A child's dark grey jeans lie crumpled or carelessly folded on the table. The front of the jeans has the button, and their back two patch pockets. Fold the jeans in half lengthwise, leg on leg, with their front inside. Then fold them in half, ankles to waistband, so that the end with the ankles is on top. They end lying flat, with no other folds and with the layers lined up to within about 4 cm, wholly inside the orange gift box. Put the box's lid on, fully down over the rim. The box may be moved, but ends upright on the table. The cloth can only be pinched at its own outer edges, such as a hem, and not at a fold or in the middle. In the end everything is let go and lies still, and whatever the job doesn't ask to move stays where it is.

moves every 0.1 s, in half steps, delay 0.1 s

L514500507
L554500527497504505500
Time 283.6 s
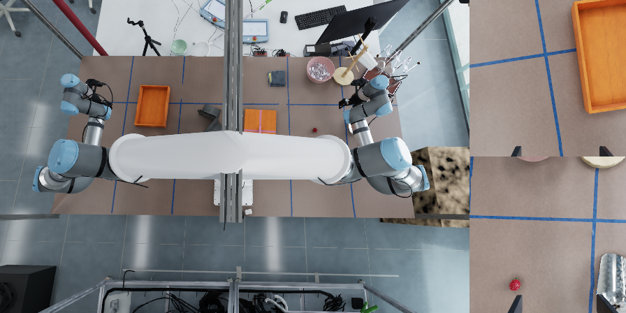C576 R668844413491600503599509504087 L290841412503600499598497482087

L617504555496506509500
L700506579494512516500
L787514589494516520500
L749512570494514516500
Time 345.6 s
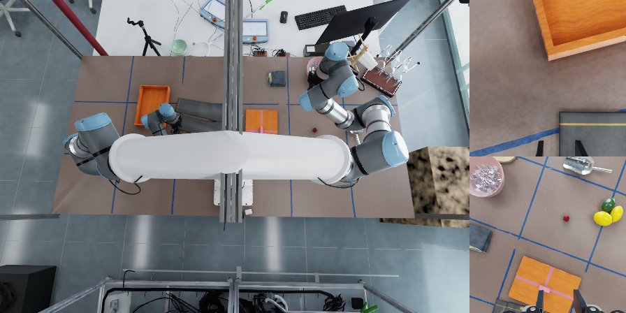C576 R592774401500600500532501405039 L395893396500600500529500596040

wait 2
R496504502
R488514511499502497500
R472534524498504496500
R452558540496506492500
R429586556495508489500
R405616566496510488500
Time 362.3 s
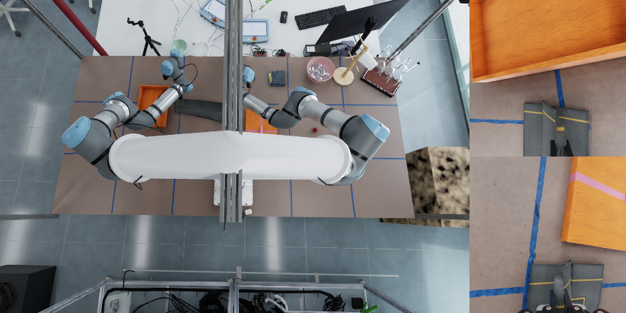C576 R497885442506590457511456411012 L396885453491587451515550585012

R497504501 L502502501
R498504499
hold
hold
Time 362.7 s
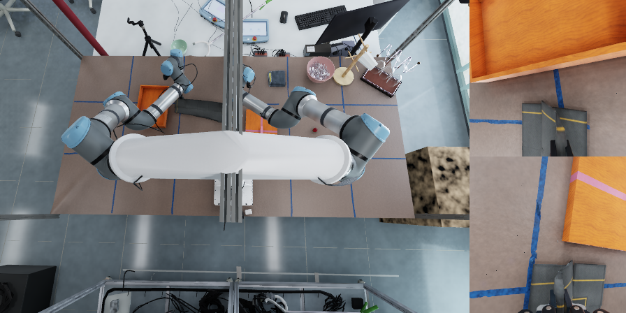C576 R497885442506590457511456411012 L396886453491587451515550585012

hold
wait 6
R498500499500500500527 L500500500500500500528
R498500499500500500527 L500500500500500500528
R498500499500500500527 L500500500500500500528
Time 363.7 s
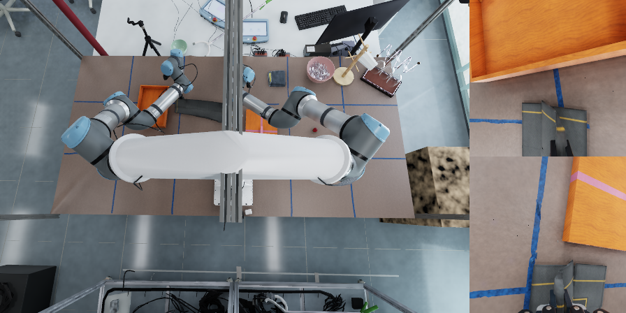C576 R497885442506590457511456411012 L396886453491586451515550585012

R498500499500500500527 L500500500500500500528
R498500499500500500523 L500500500500500500522
R498500499500500500506 L500500500500500500507
hold
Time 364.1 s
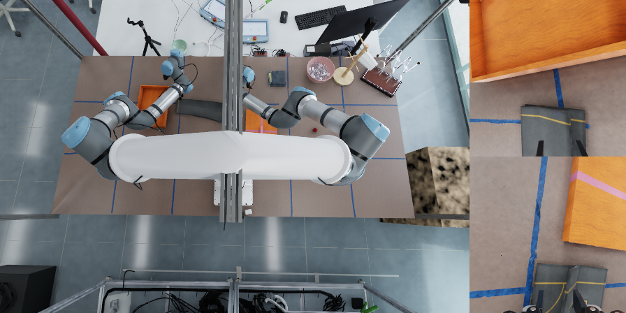C576 R497885442506590457511456411039 L396886453491586451515550585040

hold
hold
hold
hold
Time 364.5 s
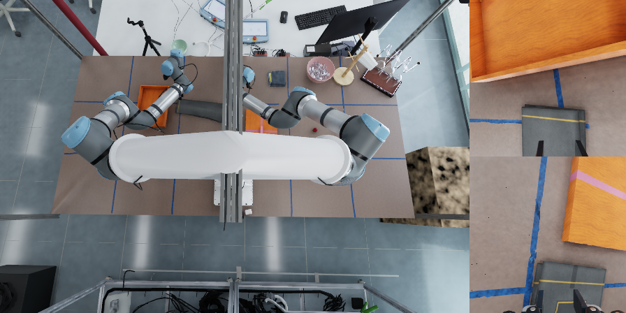C576 R497885442506590456511456411039 L396886453491586451515550585040

hold
hold
R503478499 L501480498500502500500
R507456500502498501500 L501458498
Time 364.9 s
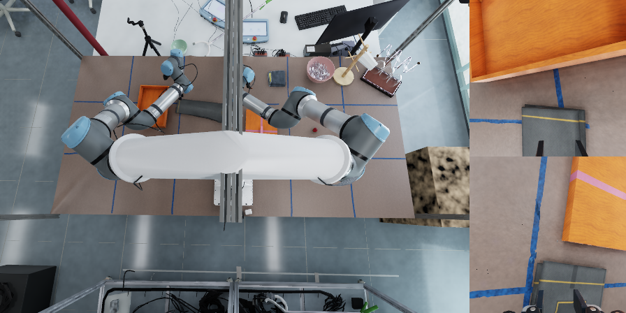C576 R497885442506590457511456411039 L396886453491586451515550585040

R528436497503496502500 L503436495503512495500
R555426496506492502500 L503422492504520493500
R587418493509488504500 L503414488509534489500
R613414486511484505500 L508412481512544486500
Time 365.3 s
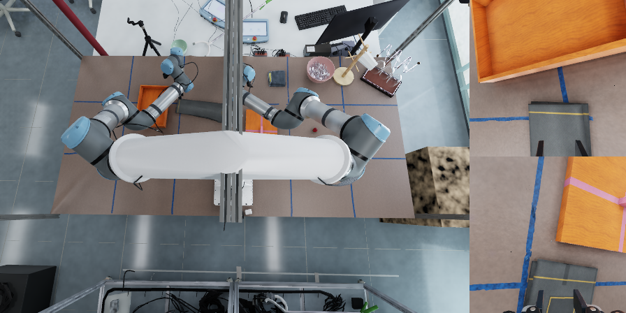C576 R499878441506591458514458410039 L397878452490587452521549584040

R632412483514482504500 L510410478513552484500
R643412480516480506500 L511410476514558483500
R649410479517480507500 L512408475512560482500
R651410479517480507500 L512408472513560480500
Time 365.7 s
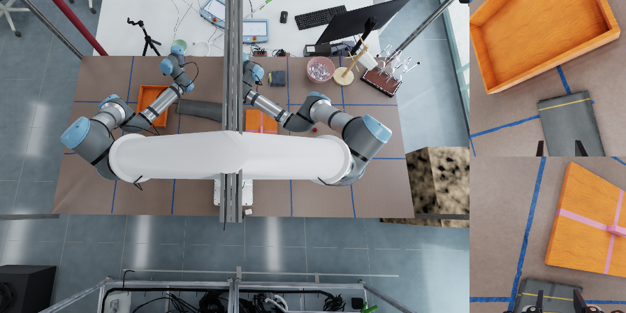C576 R512869439506593463521463410039 L399869449487590458540543581040

R653410477517478507500 L512408472513562480500
R653410477517478507500 L512408472515562481500
R651410476517478507500 L513408473515562481500
R651410476517478507500 L513408473515562481500
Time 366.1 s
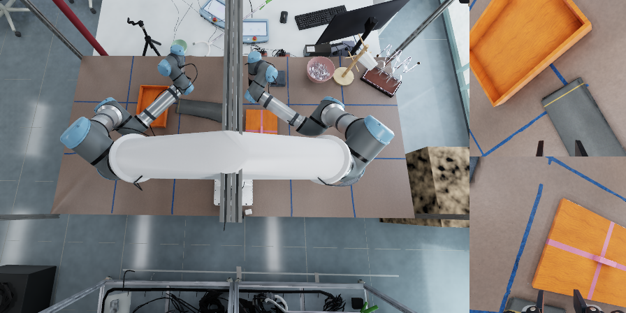C576 R531856436506596472531471410039 L402857445484594468566534568040

R650410478517478507500 L513408473515562481500
R650410478517478507500 L513410473515562481500
R650412478517480507500 L513410473515560481500
R650412478517480507500 L515410474514560483500
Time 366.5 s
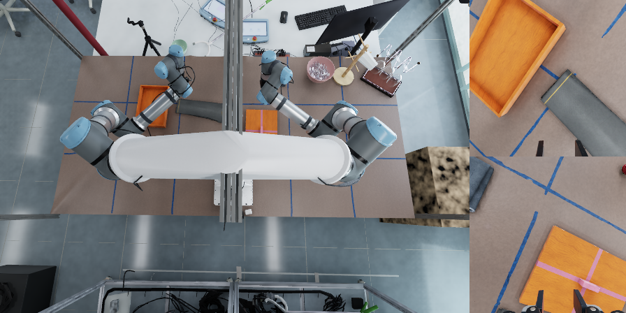C576 R546847434506597478540478411039 L404848443485596477582525552040

R651412476517480507500 L515408474512560482500
R651410476517478507500 L515408474512562482500
R650410478517478507500 L516408472513562480500
R648410476517478507500 L516408472515562481500
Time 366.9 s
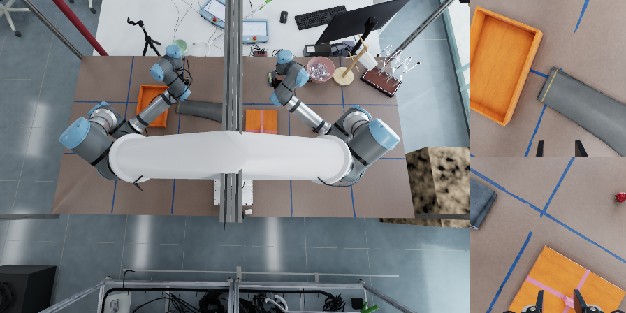C576 R564836431504599486548485414039 L406837439488598486594516531040

R648410476517478507500 L516408472515562481500
R648410476517478507500 L516408472515562481500
R646410475517478507500 L516408472515562481500
R648410474517478507500 L516410472515562481500
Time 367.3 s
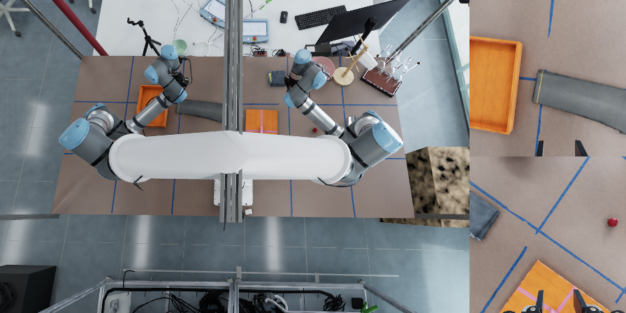C576 R581826429502600493557493418039 L408826436493600494600507506040

R613432479513484506500 L512430479510546485500
R579454486509490504500 L507452486507532490500
R547474491505496503500 L503472492504518493500
R525486495 L499486497502508497500
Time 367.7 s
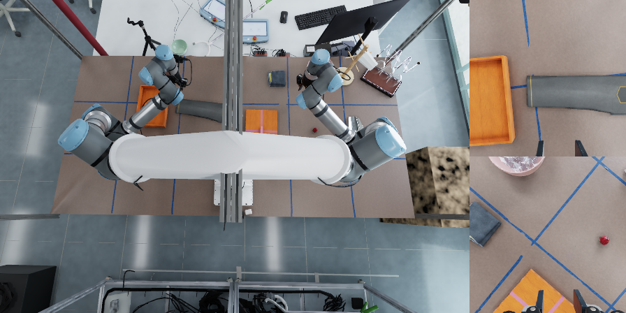C576 R596817426500600499563500422039 L411817433500600499599500484040

R514494497 L497492498
R508496498 L497496501
R506498499 L497496501
hold
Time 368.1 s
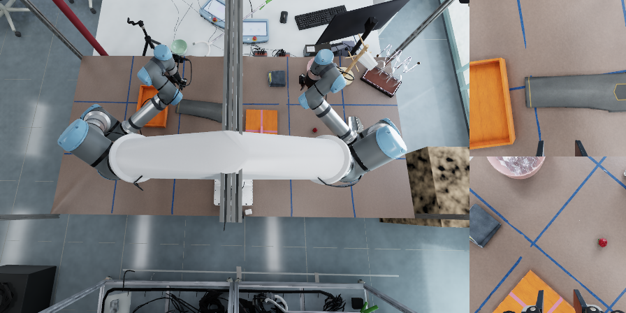C576 R597816426499600500563500422039 L410816433500600500598500482040

hold
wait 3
L499512504
L496538514
L490578529
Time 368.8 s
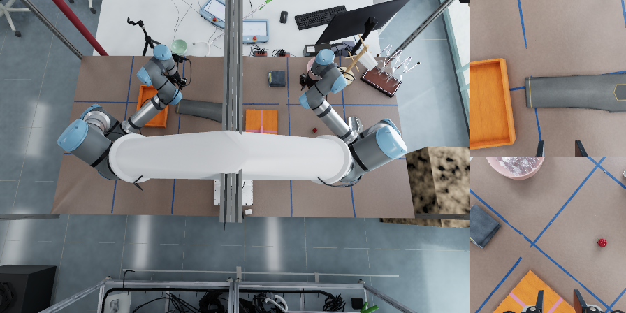C576 R598816426499600500563501422039 L410816433500600500599500483040

L483626544499498502500
L472676553
L456718555
L440752546499496502500
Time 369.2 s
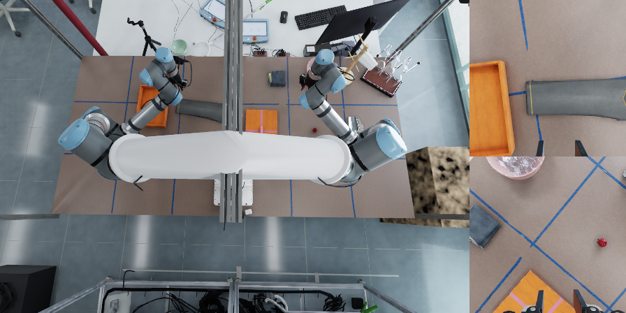C576 R597816426499600500563500422039 L408832439500600500599500484040

L448704530
L437714518
L425718505500496500500
L413728493
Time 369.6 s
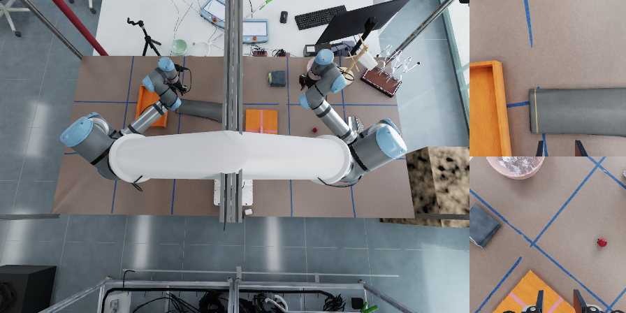C576 R597816426499600500563500422039 L401855443500600500599500485040

L407722481
L411694474500496500500
L429648474
L451598479
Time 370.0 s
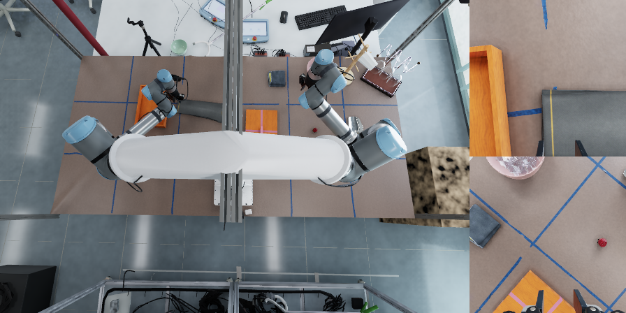C576 R597816426499600500563500422039 L391881442500600500599500486040

L471558486
L487532491
L494516494
L499508497
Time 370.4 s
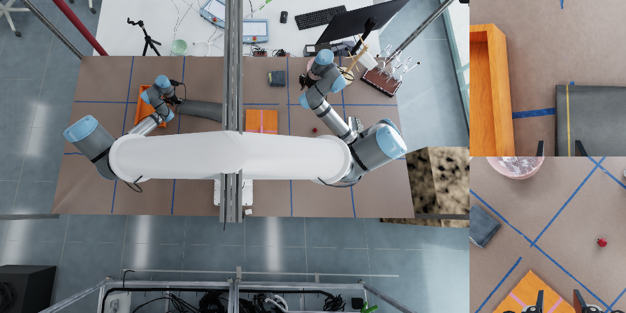C576 R597816426499600500563500422039 L386890440500600500599500487040

hold
hold
L503496499
L503494502
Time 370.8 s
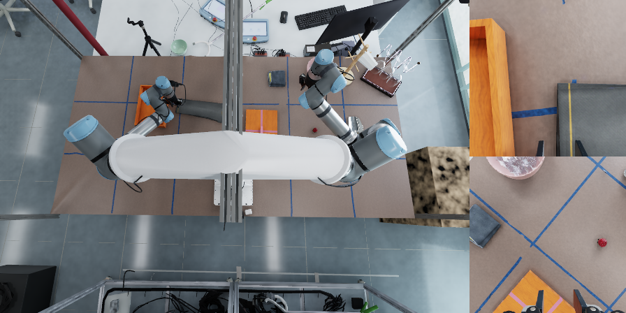C576 R597816426499600500563500422039 L386891439500600500599500487040

L503494502
L503494502
L503496502
hold
hold
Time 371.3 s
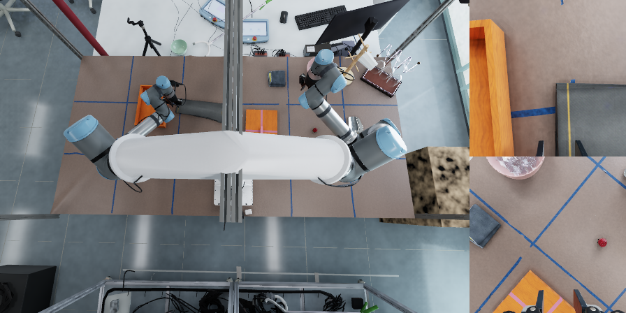C576 R597816426499600500563500422039 L387891439500600500599500487040

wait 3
L498502499
L498506499
L498508499
L498510499
L498510499
L500510500
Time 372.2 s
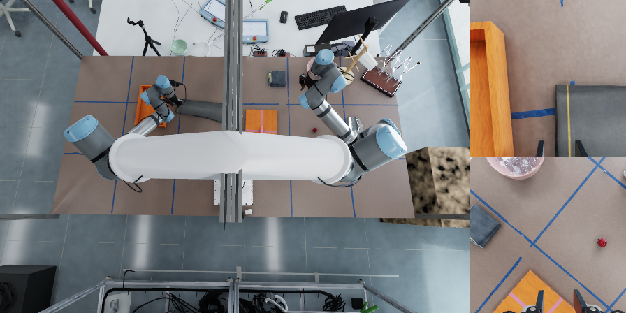C576 R597816426499600500563500422039 L386891440500600500599500487040

L501512498
L503510499
L501510498
L501510498
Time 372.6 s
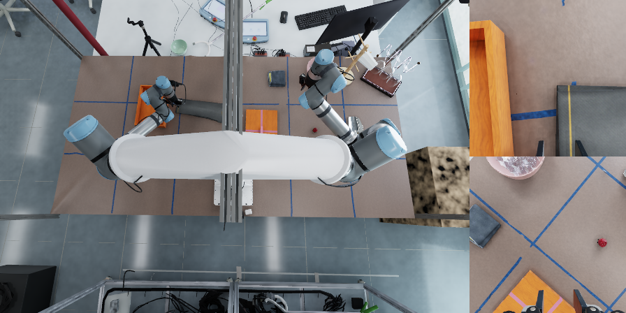C576 R597816426499600500563500422039 L386892440500600500599500487040

L501510498
L503510499
L503512499
L503512499500502500500
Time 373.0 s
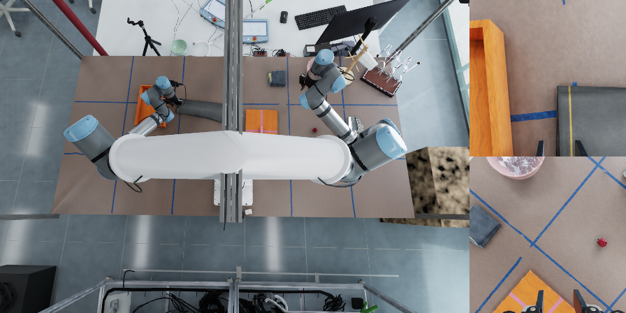C576 R597816426499600500563500422039 L386893440500600500599500487040

L503512499
L501510498
L502510497
L502510497
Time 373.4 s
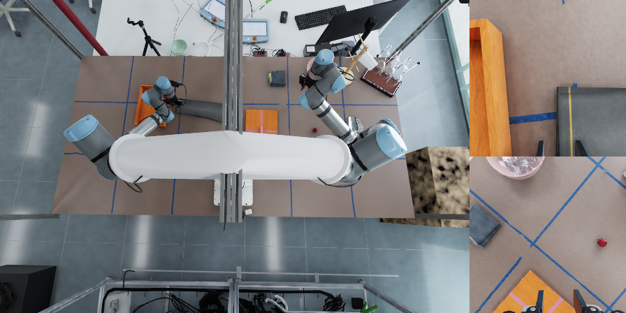C576 R597816426499600500563500422039 L386894441500600500599500487040

L502510497
L502510497
L502510497
L502512497
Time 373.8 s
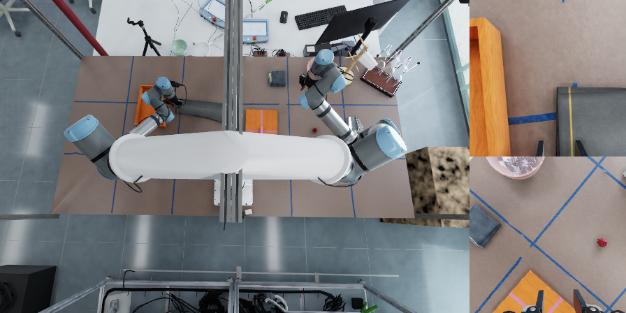C576 R597816426499600500563500422039 L386895441500600500599500487040

L501512498
L501512498
L501512498
L502512497
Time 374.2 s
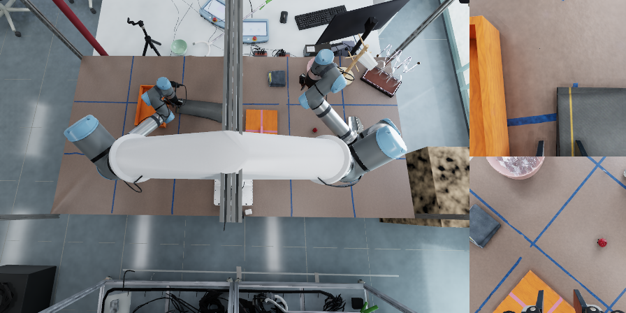C576 R597816426499600500563500422039 L386895441500600500599500487040

L502512497
L502510497
L502510497
L502510497
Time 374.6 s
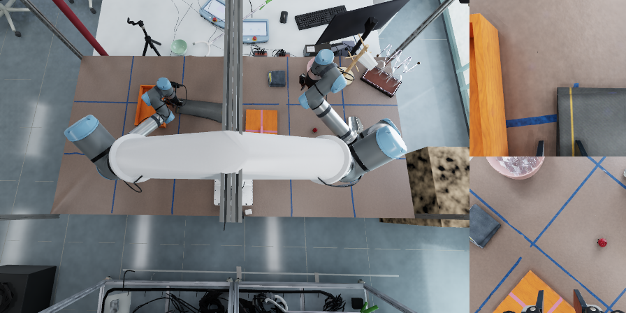C576 R597816426499600500563500422039 L386896441500600500599500487040

L502512497
L502512497
L501512498
L500500500
